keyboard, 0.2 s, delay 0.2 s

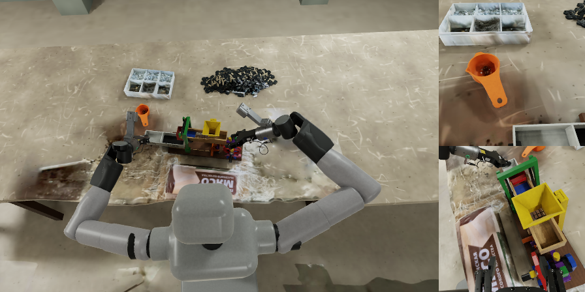R 42 949 544, -75 65 13, 40 29 87, 63. L -390 1108 663, 8 71 70, 99 1 -12, 3. Camera 1145, -1 88 48, 100 1 0

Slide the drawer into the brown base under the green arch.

L> d4 s1 x2
